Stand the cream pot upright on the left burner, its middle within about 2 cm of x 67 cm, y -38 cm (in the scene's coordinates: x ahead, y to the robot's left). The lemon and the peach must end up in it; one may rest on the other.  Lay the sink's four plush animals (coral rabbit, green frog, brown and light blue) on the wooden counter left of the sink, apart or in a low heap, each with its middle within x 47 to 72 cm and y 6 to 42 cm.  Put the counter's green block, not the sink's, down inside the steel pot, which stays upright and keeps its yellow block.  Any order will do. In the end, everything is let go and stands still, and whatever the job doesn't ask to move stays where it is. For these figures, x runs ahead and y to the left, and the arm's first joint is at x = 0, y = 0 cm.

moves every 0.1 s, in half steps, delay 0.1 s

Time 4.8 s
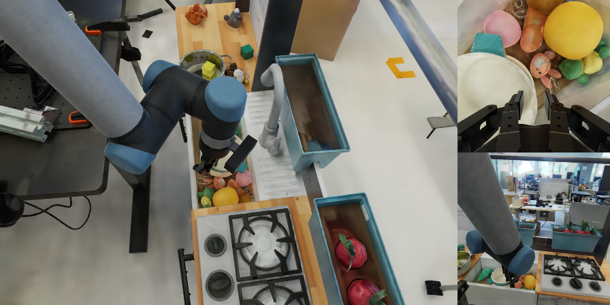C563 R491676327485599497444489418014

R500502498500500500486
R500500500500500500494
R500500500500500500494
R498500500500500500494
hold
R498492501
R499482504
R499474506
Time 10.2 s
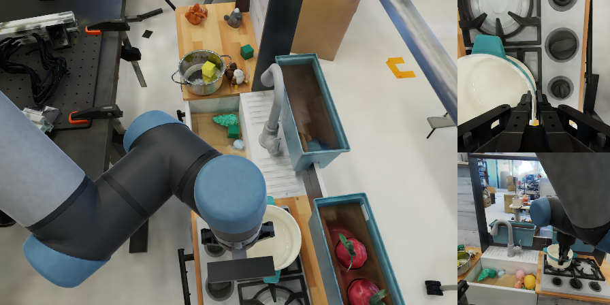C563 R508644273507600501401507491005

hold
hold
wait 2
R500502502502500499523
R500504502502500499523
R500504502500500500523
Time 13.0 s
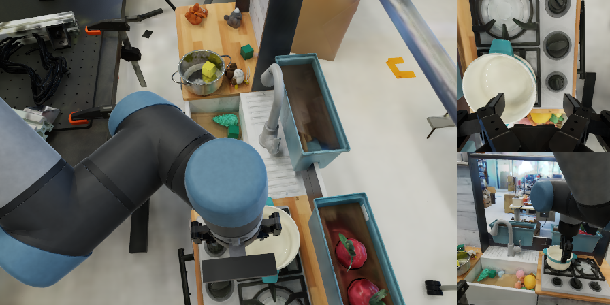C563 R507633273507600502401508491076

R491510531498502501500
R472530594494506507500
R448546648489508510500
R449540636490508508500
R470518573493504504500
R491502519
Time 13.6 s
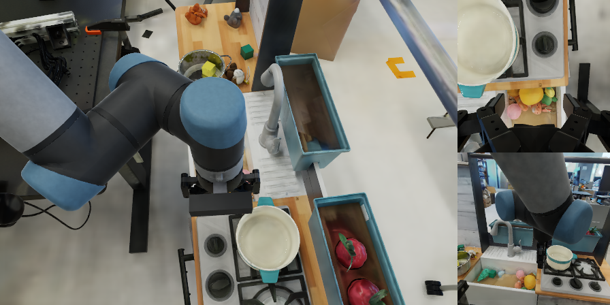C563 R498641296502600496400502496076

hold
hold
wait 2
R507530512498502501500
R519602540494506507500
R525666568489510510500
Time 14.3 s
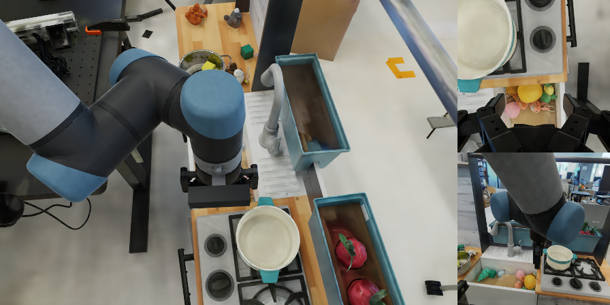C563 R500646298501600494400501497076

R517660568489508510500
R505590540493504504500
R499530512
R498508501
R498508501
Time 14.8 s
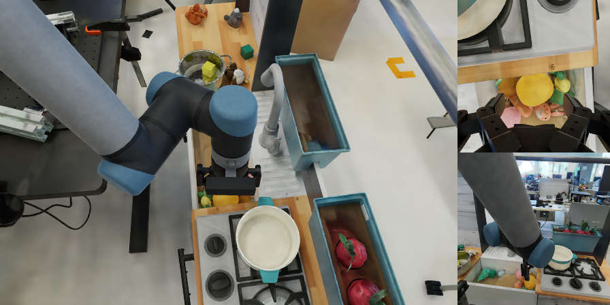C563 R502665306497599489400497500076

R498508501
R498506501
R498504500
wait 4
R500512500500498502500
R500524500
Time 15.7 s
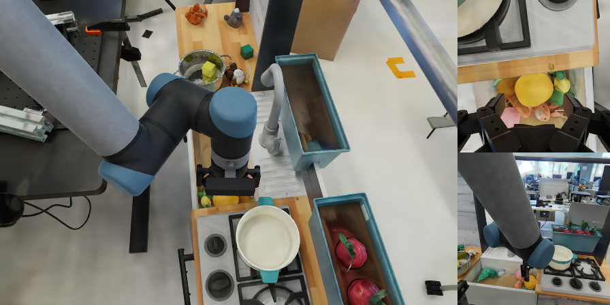C563 R502666306496599489400496500076

R499534498497496503500
R499532498
R499532498496496501500
R500532500498496501500
R500522500
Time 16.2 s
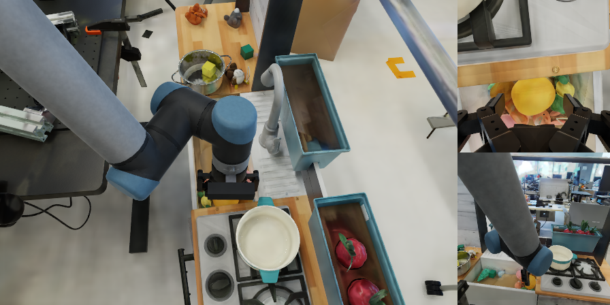C563 R501674306495599487400495498076

R500520500
R500520500
R500520498
R500516498
R499514498
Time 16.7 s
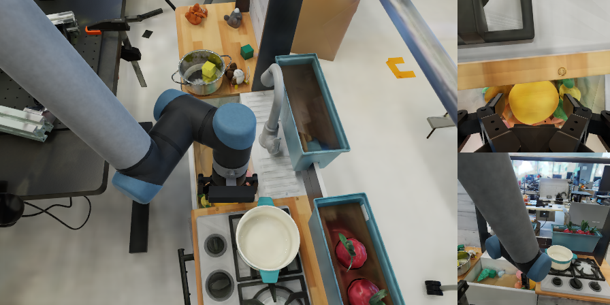C563 R501678306495599487400494497076

R499514498
R499510498
R500506498500500500460
R500504498500500500460
R500502498500500500460
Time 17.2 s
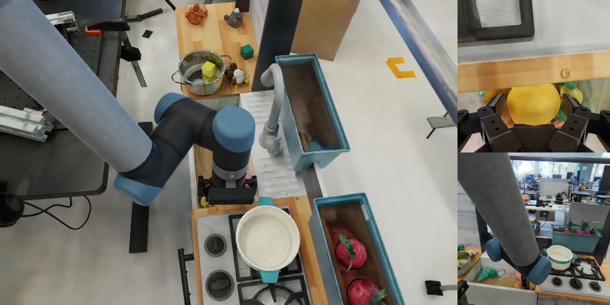C563 R501680305495599486400494497060

R499502498500500500460
R498502500500500500460
R498502500500500500460
R498500500500500500460
R500500500
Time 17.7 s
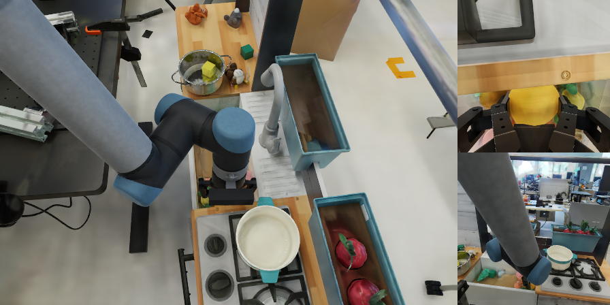C563 R501680305495599486400494497053

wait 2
R499490504
R498482510
R499472512
R501470513
R504466511
R504466511
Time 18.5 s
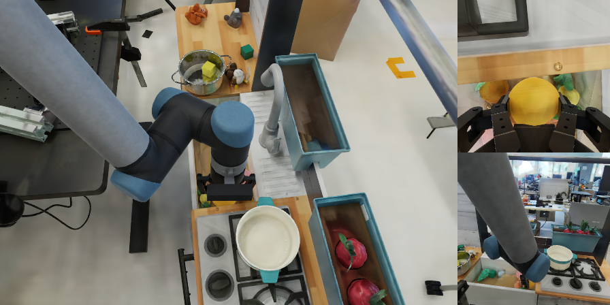C563 R500677307494599487400494497053

R504474507
R505484503
R506490499
R506490499
R506490499
R506490499
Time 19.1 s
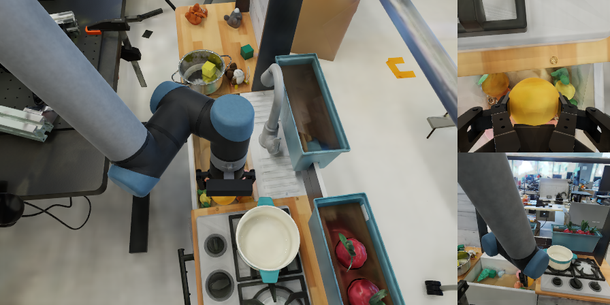C563 R500674308494599487400494497053

R504492499
R502496499
R502498500
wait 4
R507476496500502500490
R523420489505510497490
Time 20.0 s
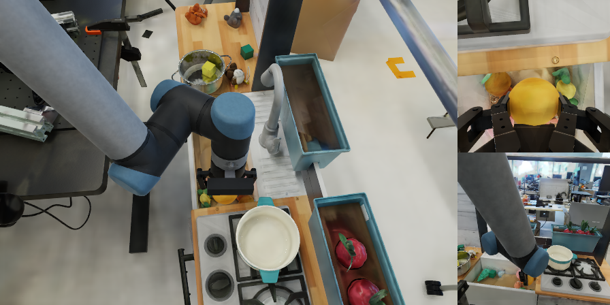C563 R501673308495599487400494497053

R539344483508518494490
R543284483512526493490
R531262489512528493490
R515284495512526493490
R504350501508518494490
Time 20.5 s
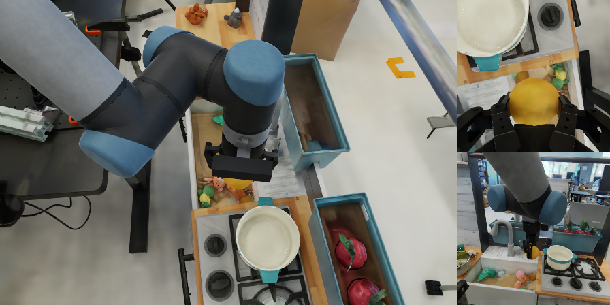C563 R508629306498600495401498514053

R500430500503508497490
R500484500
hold
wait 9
R510510482502504500490
R535534440504510499490
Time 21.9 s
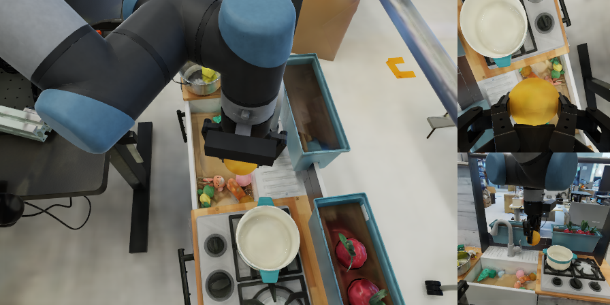C563 R508621306499600497402500518053

R563562390507516496490
R572584359510520494490
R564586361510520494490
R540566399507516497490
R518534451504508499490
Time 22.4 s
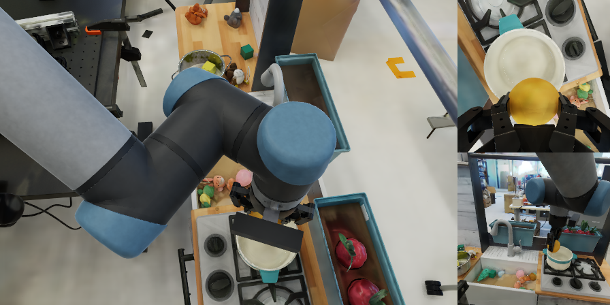C563 R522637279503600503405502532053

R503510488
hold
hold
hold
R500514502
R500536502
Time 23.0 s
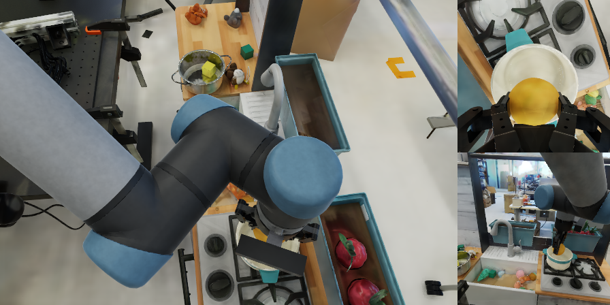C563 R522638277503600503406502533053

R501546502498498500490
R501532502
R500512502
hold
hold
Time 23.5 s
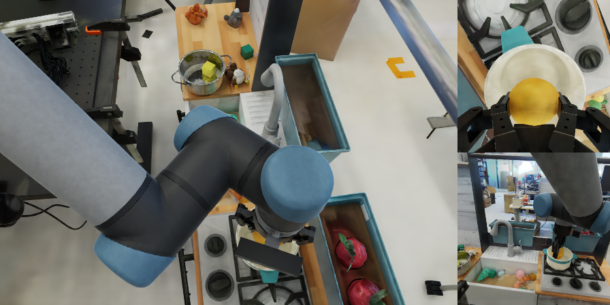C563 R522644277503600503405502532053

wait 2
R500502502500500500516
R501504502500500500516
R502504500500500500516
R502502500500500500511
R500490500
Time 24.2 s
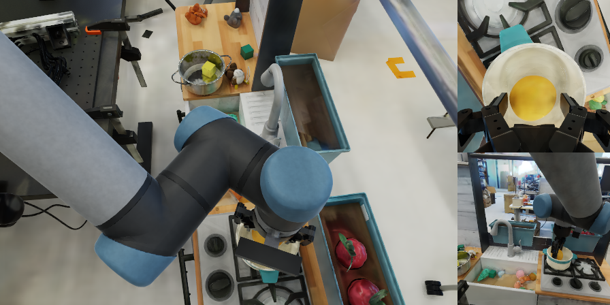C563 R522644278503600503405502532069

R500480500
R500472500500500500483
R500466498500500500483
R501464496500500500485
R503460497
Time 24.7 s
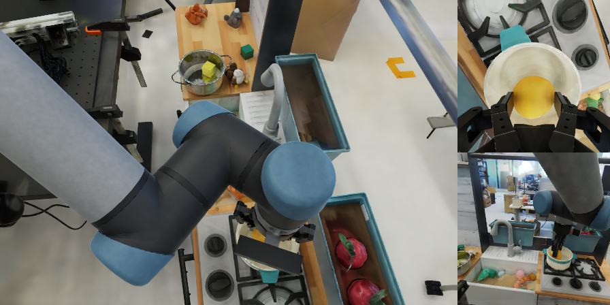C563 R522641278502600503405501532052

R503470495
R503478495
R505486495
R505486495
R503490497
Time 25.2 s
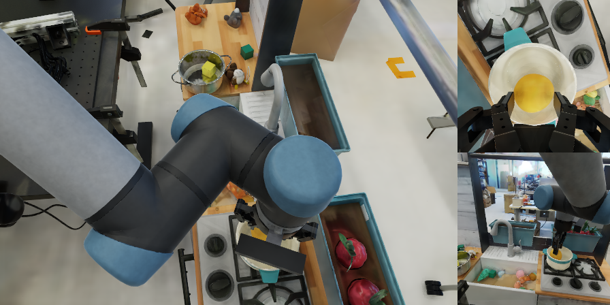C563 R522638278502600503405501532052

R500494498
hold
hold
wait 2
R494500509500504500500
R476496531500518502500
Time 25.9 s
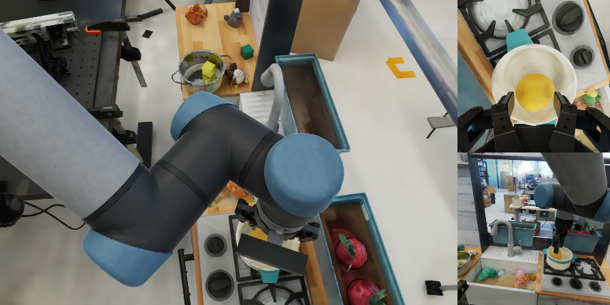C563 R522637277503600503405502532052

R454492563497536503500
R434488587495550503500
R426490594495552503500
R429490584496546501500
R451494560498532501500
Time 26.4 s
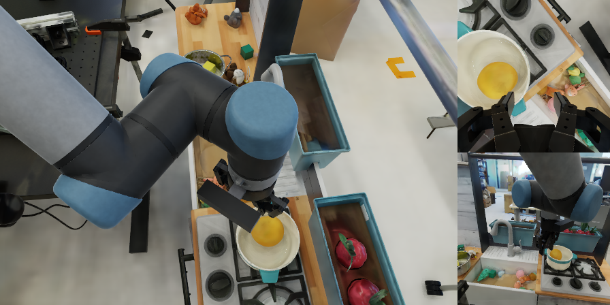C563 R508635294501600500422501562052

R476498531498516501500
R496502509
hold
R499502504
R499502504
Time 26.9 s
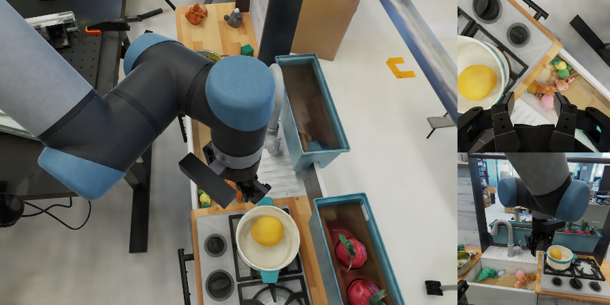C563 R505634297500600498426501567052

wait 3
R499508504500502500500
R499524512500510500500
R496546526500522502500
R493570539499534504500
R488588551497542505500
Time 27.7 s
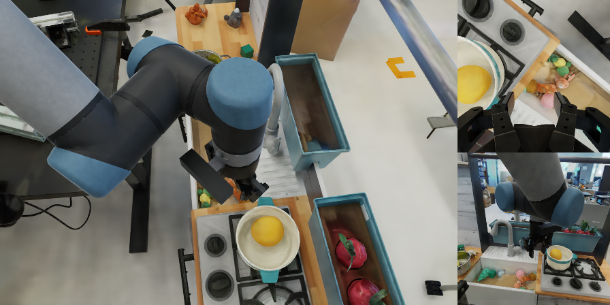C563 R505640301500600498434501575052

R485598556497548505500
R479600561497550505500
R476598560497548503500
R472592557495546503500
R473580551495540503500
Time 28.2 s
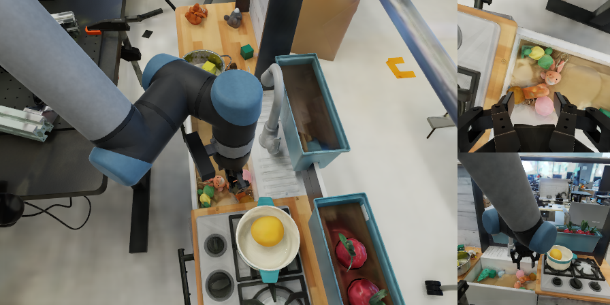C563 R501660314496600495466503594052

R476564542497532503500
R483542527498520501500
R489524512500508502500
R495510505
R495508503
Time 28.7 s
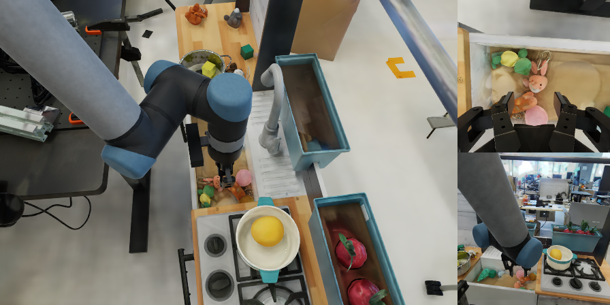C563 R499668319494600494481505598052

R496506501
R496506501
R496506501
R498504501
R498504500
hold
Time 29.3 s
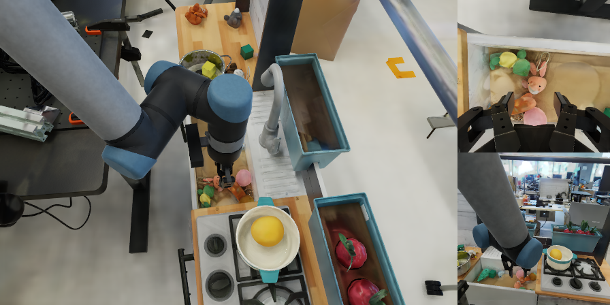C563 R498669319494600494481504598052

hold
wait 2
R498512500500500500507
R496524501500500500507
R498520501500500500507
R498520500
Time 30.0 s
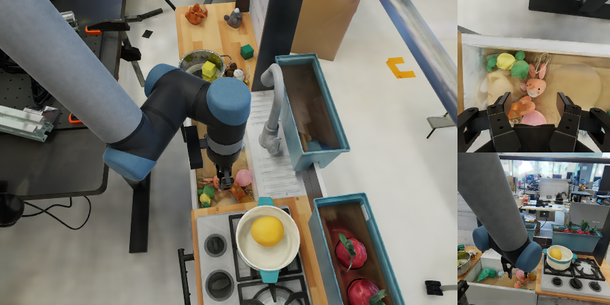C563 R498672320494600495480504598059

R498522500
R498520500
R500520498
R500524498
R500522498
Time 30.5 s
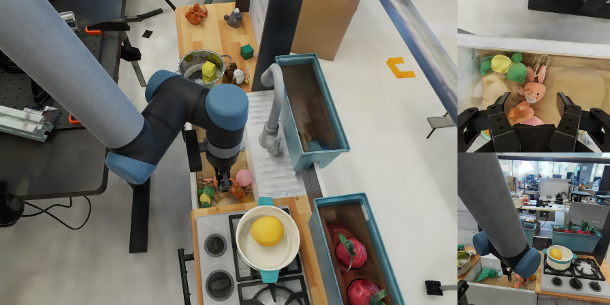C563 R497677320493600495480504598060

R499520498
R501522496
R501520496
R501516496
R500512498
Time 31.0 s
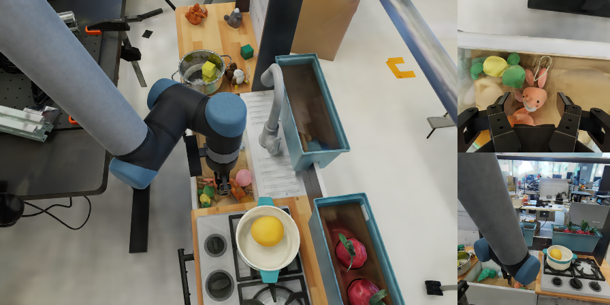C563 R497681320493600495480504598060

R500514498
R503510497
R503506497500500500460
R502502499500500500460
R500500498500500500460
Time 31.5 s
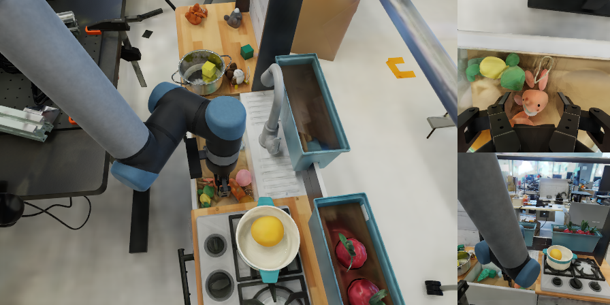C563 R497683319493600495480504598043

R500500498500500500460
R500500498500500500471
R500500500500500500476
R500500500500500500476
R500500500500500500476
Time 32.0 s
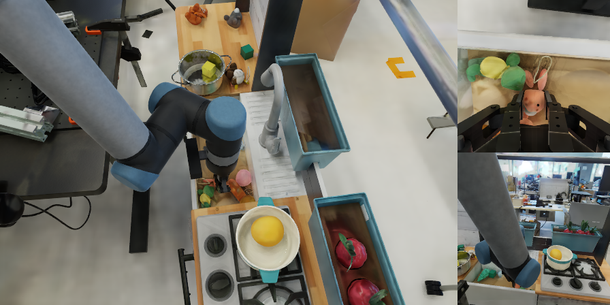C563 R497683319493600495480504598024

R494494507
R490486514
R490478518
R494472515
R499466512
R505462512
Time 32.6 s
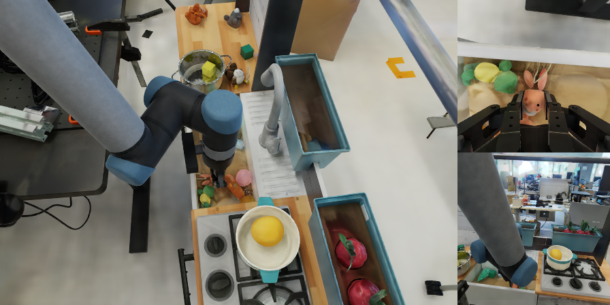C563 R494680322493600495481504598024

R506470508
R509470506
R509468506
R509470506
R505482503
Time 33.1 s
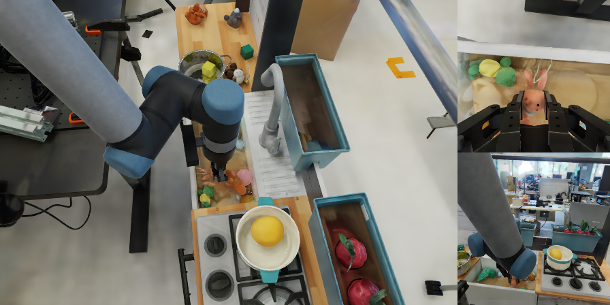C563 R495675324493600495481504598024

R504490501
R504492501
R504492501
R502494500
R502496500
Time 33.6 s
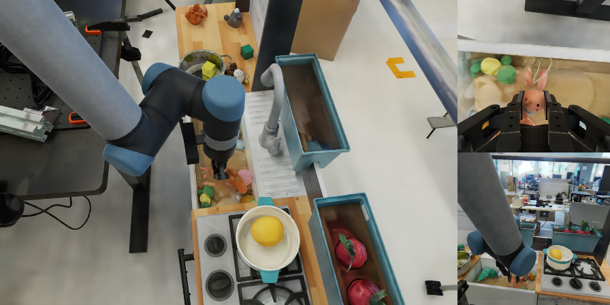C563 R495674324493600495481504598024

hold
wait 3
R503488515
R504456554499504498490
R500416611499510496490
R490380662499516494490
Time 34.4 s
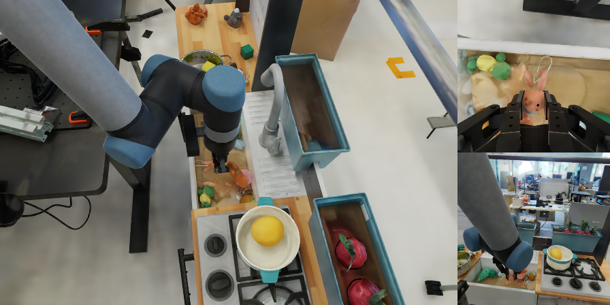C563 R496667332494600494483505598024

R472362695502518492490
R451358708504520493490
R430366701504520493490
R419386676503518495490
R423412636503514495490
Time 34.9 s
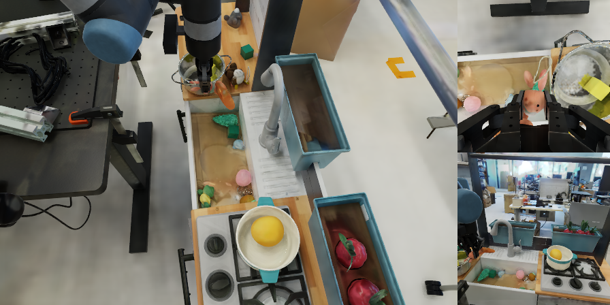C563 R485636376499600497498503600024

R445448586502510499490
R472478539
R491498510
hold
hold
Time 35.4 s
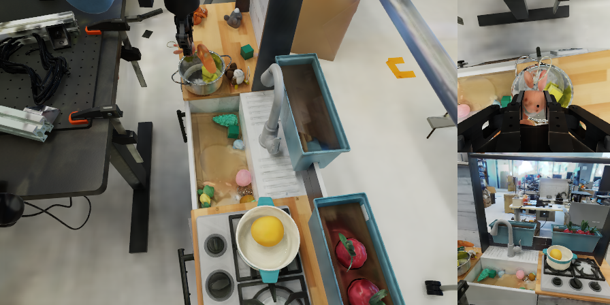C563 R478630387500600498502502600024

hold
R504508517
R518522564500506498490
R530544626501512496490
R530562678501516494490
R518572700501516494490
R504568684503514495490
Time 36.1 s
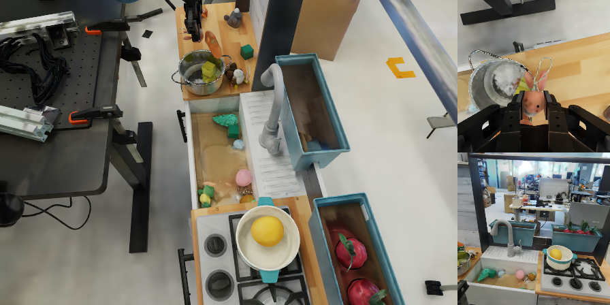C563 R483638415503600498511501599024

R496550629503510497490
R496526561
R499510514
R500506500
R500506500
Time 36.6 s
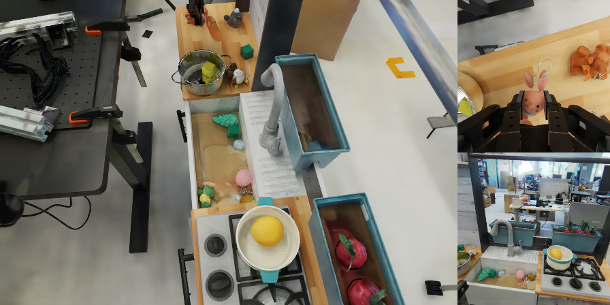C563 R482644431505600499515500599024

R500506500
R500506498
R500504498
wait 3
R502532500
R502590500
R500614500
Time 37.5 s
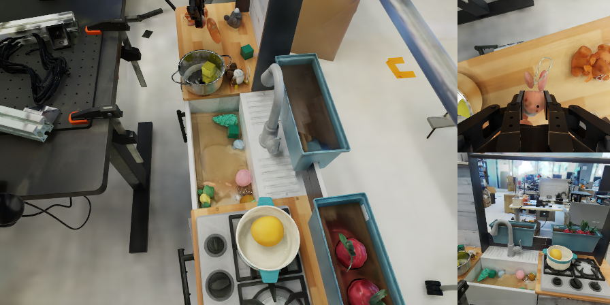C563 R483650431505600499515500599024

R498576500
R498522500
hold
hold
hold
R500500500500500500522
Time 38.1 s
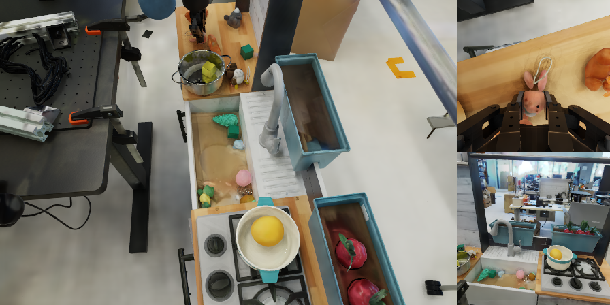C563 R482660431505600499515500599024

R500502500500500500522
R500502500500500500522
R500502500500500500515
R500490500
R500480500
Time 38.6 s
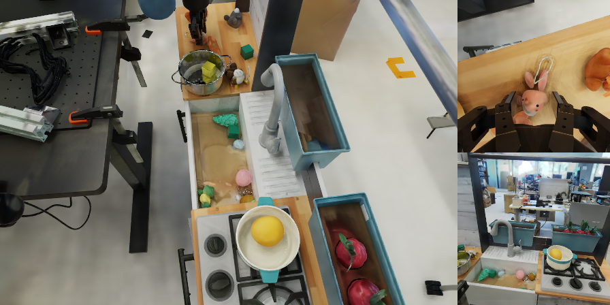C563 R482660431505600499515500599046

R498470500
R498468500
R498466500
R500466500
R500476500
